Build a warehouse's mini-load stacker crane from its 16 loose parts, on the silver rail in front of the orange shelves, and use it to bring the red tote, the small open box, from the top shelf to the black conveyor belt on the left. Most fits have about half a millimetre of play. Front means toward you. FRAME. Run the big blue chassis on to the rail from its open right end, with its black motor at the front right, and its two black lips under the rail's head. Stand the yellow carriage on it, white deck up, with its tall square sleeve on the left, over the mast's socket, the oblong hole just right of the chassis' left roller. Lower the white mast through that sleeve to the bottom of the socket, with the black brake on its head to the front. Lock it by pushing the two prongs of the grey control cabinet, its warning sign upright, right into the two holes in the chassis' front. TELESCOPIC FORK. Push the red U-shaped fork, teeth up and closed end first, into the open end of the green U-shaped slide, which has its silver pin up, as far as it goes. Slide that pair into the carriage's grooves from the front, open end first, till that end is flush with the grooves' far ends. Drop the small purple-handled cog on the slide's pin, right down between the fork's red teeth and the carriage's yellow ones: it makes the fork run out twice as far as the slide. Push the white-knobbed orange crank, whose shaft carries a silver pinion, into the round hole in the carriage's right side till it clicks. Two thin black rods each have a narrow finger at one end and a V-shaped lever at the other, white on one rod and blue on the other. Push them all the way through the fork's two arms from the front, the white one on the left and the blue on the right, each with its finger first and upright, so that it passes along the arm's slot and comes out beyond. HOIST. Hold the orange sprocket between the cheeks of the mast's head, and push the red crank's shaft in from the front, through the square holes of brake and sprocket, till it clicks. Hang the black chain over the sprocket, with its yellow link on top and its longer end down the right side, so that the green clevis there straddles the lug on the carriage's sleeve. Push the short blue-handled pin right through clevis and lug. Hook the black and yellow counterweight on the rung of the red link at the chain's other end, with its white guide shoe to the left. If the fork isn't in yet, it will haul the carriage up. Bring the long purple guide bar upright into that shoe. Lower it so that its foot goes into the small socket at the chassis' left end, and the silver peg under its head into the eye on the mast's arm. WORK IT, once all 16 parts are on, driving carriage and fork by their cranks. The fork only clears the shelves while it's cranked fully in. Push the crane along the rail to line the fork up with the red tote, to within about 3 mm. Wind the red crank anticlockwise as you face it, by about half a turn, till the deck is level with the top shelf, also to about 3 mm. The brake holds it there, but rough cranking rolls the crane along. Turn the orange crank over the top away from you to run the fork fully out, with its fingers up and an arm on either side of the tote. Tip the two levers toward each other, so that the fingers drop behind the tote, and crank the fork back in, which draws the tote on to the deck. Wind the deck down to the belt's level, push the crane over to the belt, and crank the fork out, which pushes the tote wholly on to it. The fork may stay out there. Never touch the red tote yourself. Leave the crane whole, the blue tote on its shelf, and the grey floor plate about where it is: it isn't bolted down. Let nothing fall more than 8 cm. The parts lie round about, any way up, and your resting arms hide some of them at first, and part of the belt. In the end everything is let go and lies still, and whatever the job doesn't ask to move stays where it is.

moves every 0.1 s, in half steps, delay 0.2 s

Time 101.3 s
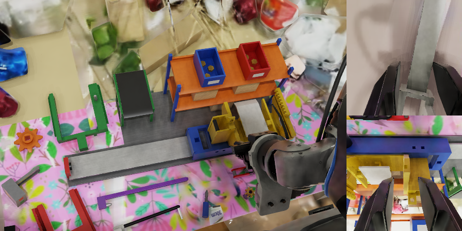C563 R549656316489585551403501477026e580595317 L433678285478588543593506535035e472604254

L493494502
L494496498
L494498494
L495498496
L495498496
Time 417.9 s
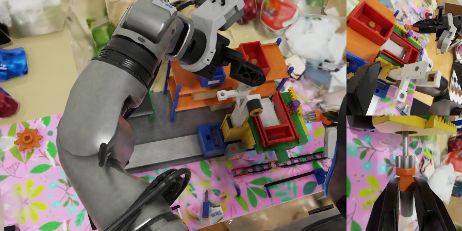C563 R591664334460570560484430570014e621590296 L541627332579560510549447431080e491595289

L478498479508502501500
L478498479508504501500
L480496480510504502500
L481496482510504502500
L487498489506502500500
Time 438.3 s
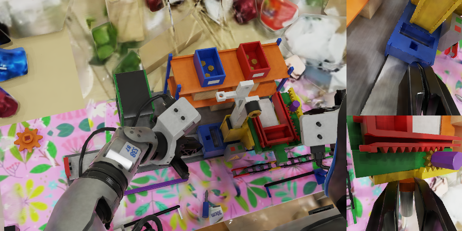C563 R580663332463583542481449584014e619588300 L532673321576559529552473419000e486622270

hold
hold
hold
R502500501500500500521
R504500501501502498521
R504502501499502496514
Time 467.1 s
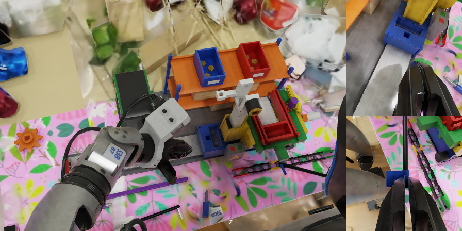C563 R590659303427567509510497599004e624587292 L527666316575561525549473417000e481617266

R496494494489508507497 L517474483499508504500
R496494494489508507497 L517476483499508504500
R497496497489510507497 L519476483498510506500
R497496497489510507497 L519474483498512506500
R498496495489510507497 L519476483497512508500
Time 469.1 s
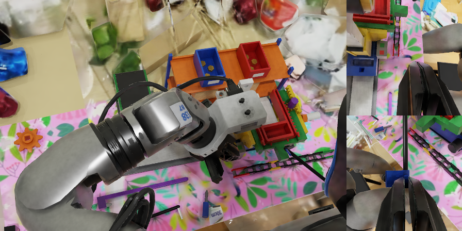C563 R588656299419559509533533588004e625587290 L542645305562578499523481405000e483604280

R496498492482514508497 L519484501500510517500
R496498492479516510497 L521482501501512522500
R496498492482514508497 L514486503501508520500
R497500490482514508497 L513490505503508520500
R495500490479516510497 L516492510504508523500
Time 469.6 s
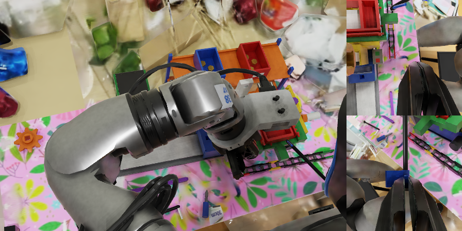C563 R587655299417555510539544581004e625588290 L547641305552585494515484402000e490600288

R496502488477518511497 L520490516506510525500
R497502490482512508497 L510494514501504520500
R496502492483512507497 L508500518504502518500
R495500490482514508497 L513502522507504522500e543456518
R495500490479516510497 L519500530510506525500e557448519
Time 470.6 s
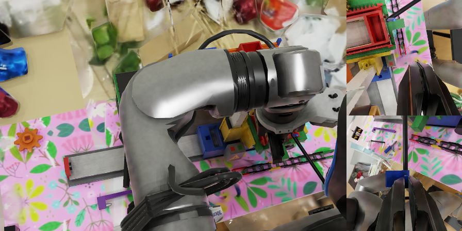C563 R585655296413548514546567559004e625589290 L555639310524597496505495400000e510587297

R497502490485510505497 L507506534512500513500e537478498
R498502493488510504497e507502488 L504506536511498510500e530480498
R497502490487510506497e507504488 L505510534509498510500
R494500498489508507497 L509514535510498512500
R492498505493508508497 L507514541514498514500
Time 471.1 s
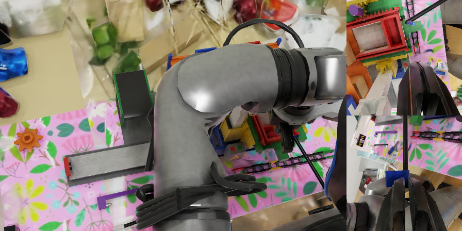C563 R586655293413547515548575545004e625590289 L558641315514599503503502400000e519584298

R495500496489510507497 L505512544515498512500
R496500494489510507497 L503510544515498512500
R496502494487508506497 L501510545514496509500
R496502494487508506497 L497512544514496507500
R496502492489508507497 L496512541512496507500
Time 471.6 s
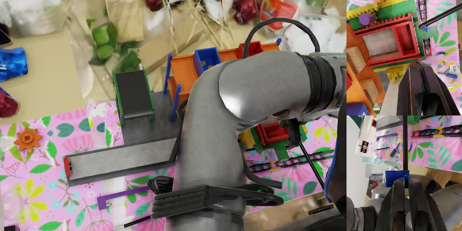C563 R585655294412544518547579538004e626590288 L561645321506599509501509400000e527585297

R498502495490508505497e505504487 L495512537511498506500
R495502496492506505497 L494512534511498506500
R495500502494504504497 L492510533509498505500
R497500503497504503497 L494508530509498505500
R499502497495506502497 L494506530509498505500
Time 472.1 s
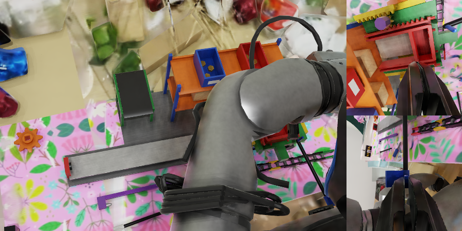C563 R584655293411542519546584530004e627591286 L561648326503599514501514401000e531587296

R499502497495504502497 L492506527509496505500
R498502499497504503497 L493506525509498505500
L494504523507498505500
R497502501497504503497 L492504521507498505500
R497504497492506504497 L491506518505498504500
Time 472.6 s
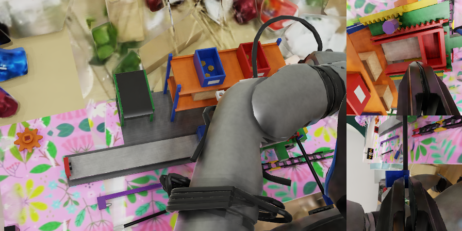C563 R584655293411541520546585527004e627591285 L562650329501599516501516401000e533589295

R496504499490508505497 L491508514505498504500
R496504501492508505497 L491508514506498502500
R495504502494508506497 L491508514506498502500
R497506503494508504497 L491508514506498502500
R497506501492506504497 L491508514507498505500
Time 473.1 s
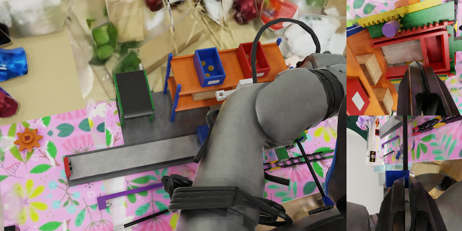C563 R584656292411540522544588519004e628592282 L562652329502599516501516401000e534591295

R497504501492506504497 L493506514507498505500
R496504505495504502497 L493502514507498505500
R497502509 L491498514506498502500
R499502508 L491498514506498502500
L491498512
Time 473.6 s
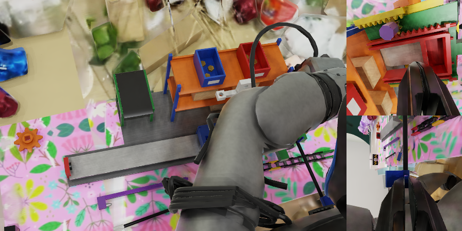C563 R583656292411539523542590513004e628593280 L562654330501599517501517401000e535592295

L495498509
L495498509
L495498509
L494498511
L492498510
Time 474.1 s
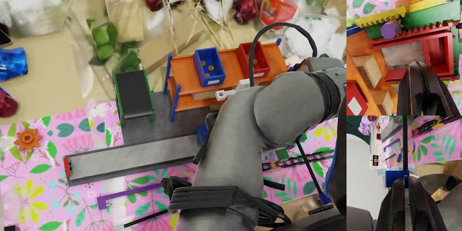C563 R583656293411539523542590513004e628593280 L562654330501598517501517401000e534592295

L492498510
L492498510
L492498510
L494498511
L494496511
L492496510
L492498510
L494498511
L495498509
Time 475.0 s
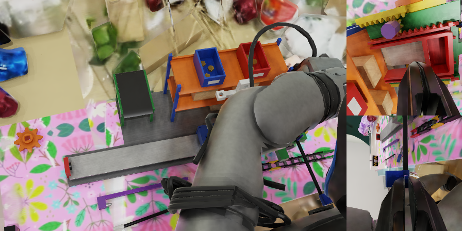C563 R583657293411539523542590513004e628593280 L561654330501599517501517401000e534592295

L494496511
L492496510
L492496510
L494498511
L494496511
L494496511
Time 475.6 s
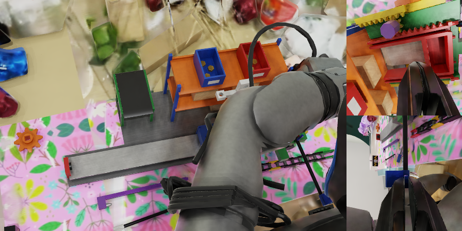C563 R583657293411539523542590513004e628593280 L561654330501599517501517401000e534592295

L492496510
L492496510
L494498511
L494496511
L494496511
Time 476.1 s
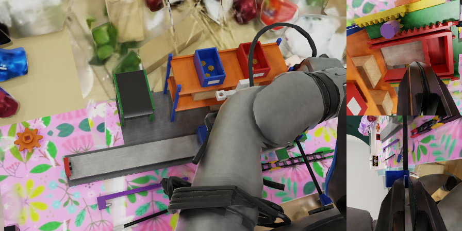C563 R583657293411539523542590513004e628593280 L561654330501599517501517401000e534592295

L492496510
L492498510
L494498511
L494496511
L494496511
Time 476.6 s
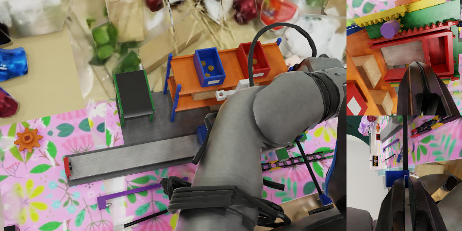C563 R583657293411539523542590513004e628593280 L561654330501599517501517401000e534592295

L494498511
L494496511
L494496511
L492498510
L492498510
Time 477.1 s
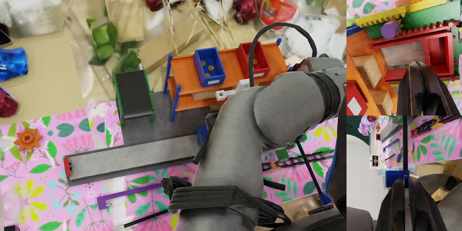C563 R583657293411539523542590513004e628593280 L562654330501599517501517401000e534592295

L494498511
L494498511
L494496511
L492496510
L492498510
L492498510
L495498509
L494498511
R498500499501500498497 L490500511
L486502514505498504500
L489502513505500504500
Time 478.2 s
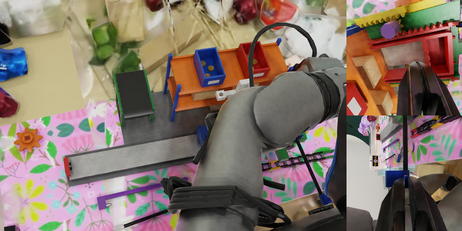C563 R583657293411539523543589513004e629593280 L561654330501599517502517401000e534592295

R496498499501500496497 L488502515505500504500
R496498499 L486504516507498505500
R498498499 L486504516505498504500
R499498497499500496497e503494486 L488504517507498505500
Re504492484 L488504515507498505500
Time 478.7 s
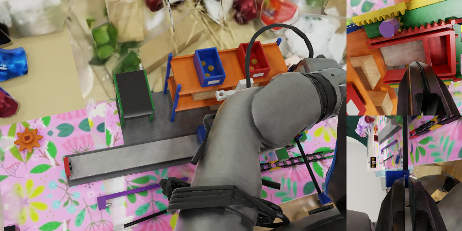C563 R583657293412541525545589513004e629592280 L561656330501599517501517401000e534593295

R497498503 L491506514505498504500
R493496508 L491504514505498504500
R493496502 L491504514505498504500
R495496502 L491506512505500504500
R495496502 L491508512506500502500
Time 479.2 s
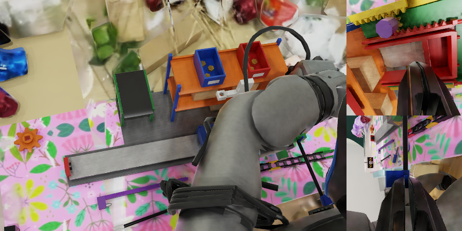C563 R583657292414544525547587511004e629592278 L560657331501599517502517401000e534594295

R496498501 L491504514506500502500
R495498502e502500488 L492500510505500504500
R496498505e503500486 L494498504505500504500
R495496507 L494498504505498504500
R498498506 L494498506505498504500
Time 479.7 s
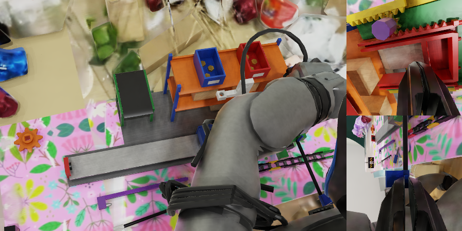C563 R583657293413543525547588511004e629592277 L560658331501598517501517402000e534595295

L495498507
L495498507
L495498507
L495498507
L495498507
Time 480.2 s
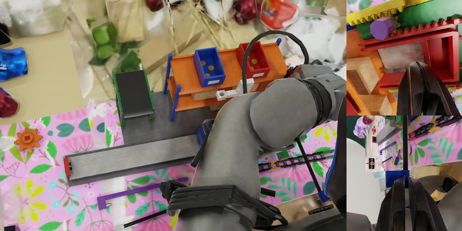C563 R583656294413543525547588512004e629592276 L560658330500598518501518402000e534595295

L495498507
L495498507
L495498507
L495498507
L496498505
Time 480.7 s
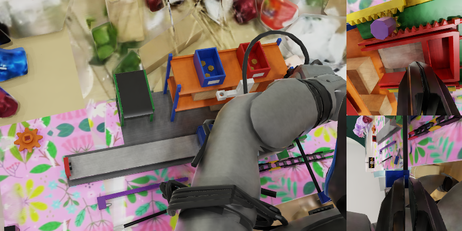C563 R583656293413543525546588513004e629592276 L560658331500598519502519402000e534595295

L497498503
L497498503
L497498503
L497498503
L497498503
L497498503
L497498503
L497498503
L497498503
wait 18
L501500498
R499500497 L501500496
L501500496
R499500497500498500497 L504500495
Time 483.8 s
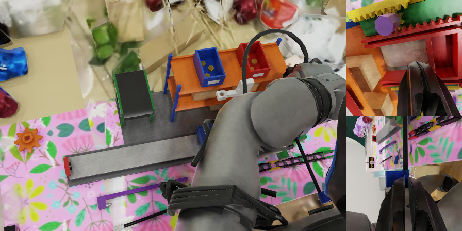C563 R583657293413543525546588513004e629592276 L559658331499598519501519402000e534595295

L505500493
L505500493
Re502500488 L506500494
Re502500488 L506500496
L505500498
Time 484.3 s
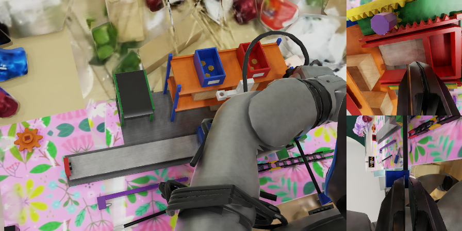C563 R582656293413542524546588512004e630592276 L559658331499598520501520402000e534595295

R500500506 L506500496
L505500498
L505500498
L505500498
L503500497
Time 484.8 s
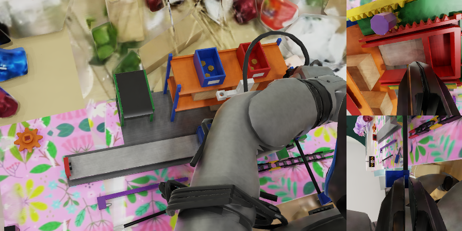C563 R582657293413543524546588513004e630592275 L559658330499598520501520402000e534595295

L503500497
L503500497
L503500497
L503500497
L503500497
L503500499
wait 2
R499500502
R499500504
R498500506
R498500506
R497498508
R499498508
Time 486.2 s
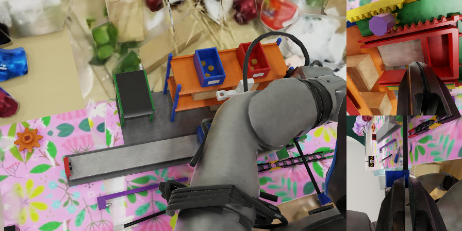C563 R582657293413543524547588513004e630592275 L559658330499598520502520402000e534595295

R499498508e503504486
R499498508e502504484
R498498510
R498498512
R497500509
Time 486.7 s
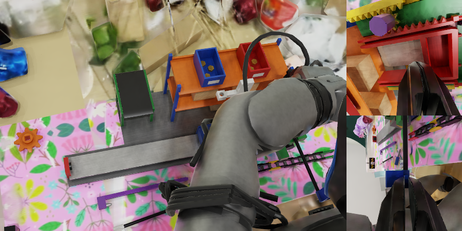C563 R582656295413543524546588513004e630593273 L560658330499598519502519402000e534595295

R497500508
R498500510
R498500512e500506487
R498500510e502508484
R500500500500500500497 L503502497
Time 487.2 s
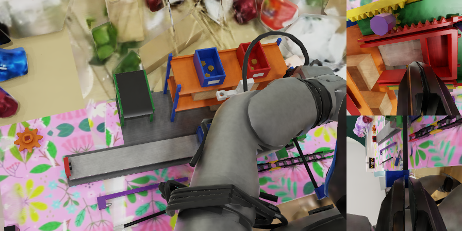C563 R581657296412542523546588512004e630594273 L559658331499598520502520402000e534595295

R500500500 L503502497
hold
hold
hold
R501500503
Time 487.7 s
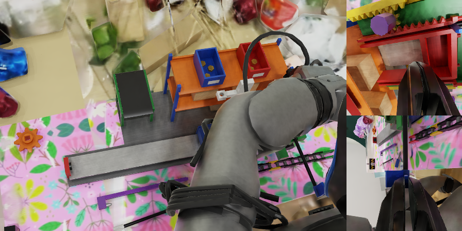C563 R581657296413542524546588512004e630595271 L559658330499598520502520402000e534595295

R501498504
R500498506 L501502496
R498498510 L501502496
R498500510e500508487 L502502494
R498500510e499510485 L502502494
R499498515 L503500492
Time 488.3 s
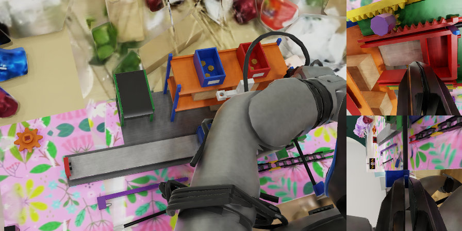C563 R581656297412542523546588511004e630595271 L560658330499598520502520402000e534595295

R499498515 L500500494
R498500512 L500502494
R498500512 L500502494
R498500512 L503502492
R498500512e498512487 L503502492
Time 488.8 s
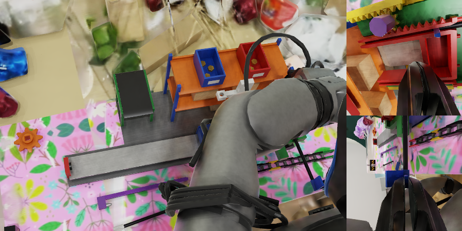C563 R580657299412542523546588512004e630597270 L560658330499598521502521402000e533595295

R499500508e499512485 L503502492
R502498507 L503502492
R502498505 L503502492
R501498504 L502502494
R501498504 L502502494
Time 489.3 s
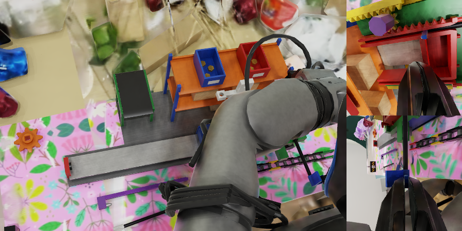C563 R580657301412542523546588511004e629598269 L560658330499598521502521402000e533595295

R501498504 L501502496
R501498503 L502502494
R501498504 L502502494
R501498504 L502502494
R501498504 L501502496
L501502496
L501502496
L501502496
L501502496
L501502496
L501502496
L501502496
L501502496
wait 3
R499500502
R501500504501500498497
R502500505
R502500507501500496497
R501500509
R500502511e498512493
R498500512e497516490
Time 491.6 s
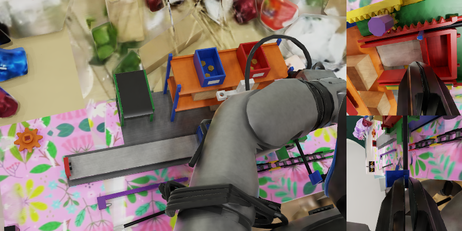C563 R580657302413543523547587513004e629599269 L560658329499598521502521402000e533595295

R499502508
R500502506
R499502508
R498502510
R498502506
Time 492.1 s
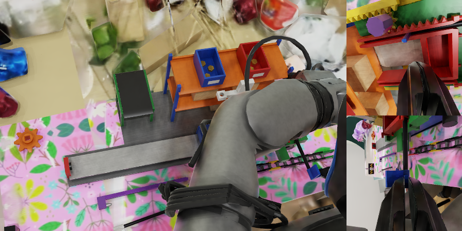C563 R579656304413544523547587513004e629601268 L560658329499598520502520402000e533595295

R498502506e496516494
R497502508e496518492
R498502510
R500502506
R500502506
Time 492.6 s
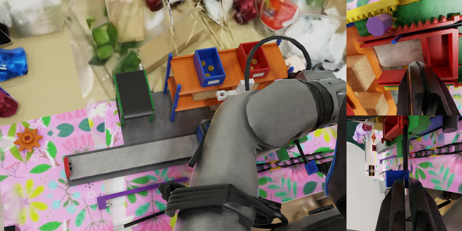C563 R579656306413543524547587513004e628603268 L560658329499598520502520402000e533595295

R497500508
R497502509
R498502506
R498502506e495516496
R498502506e493518495
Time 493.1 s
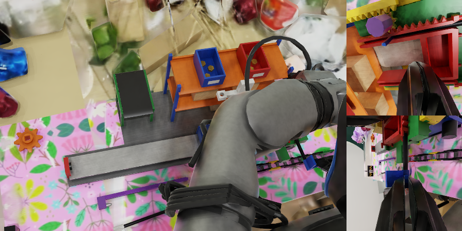C563 R578657308413544523548587514004e628604269 L560658329499598520502520402000e533595295

R498500510
R500500506
R498500506
R497502508
R497502509
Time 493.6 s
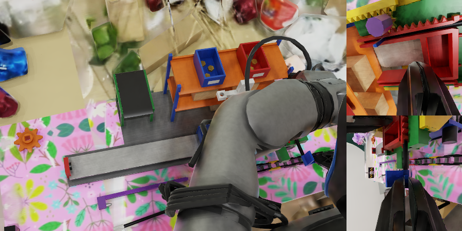C563 R578656310413544523547587513004e627606270 L560658329499598520502520402000e533595295

R497502508
R498502506
R497502508e494516500
R497502508e492518499
R498502506
